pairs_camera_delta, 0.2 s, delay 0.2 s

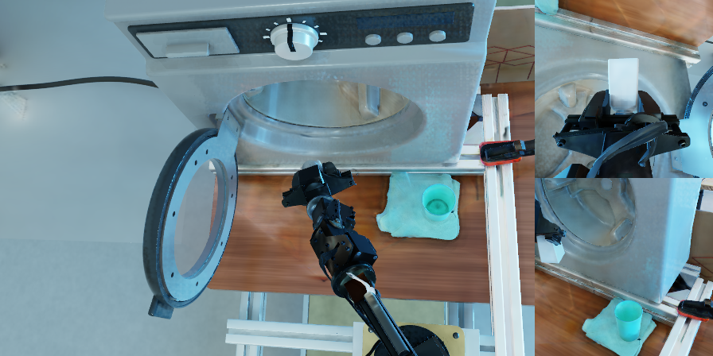R 67 -1 847, -2 -43 90, -94 32 14, 31. Camera 976, -23 -29 -93

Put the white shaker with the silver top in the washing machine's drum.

position x=+4 y=-14 z=+3 rotation rx=+0.6 ry=+0.1 rz=+1.3 grip=-15
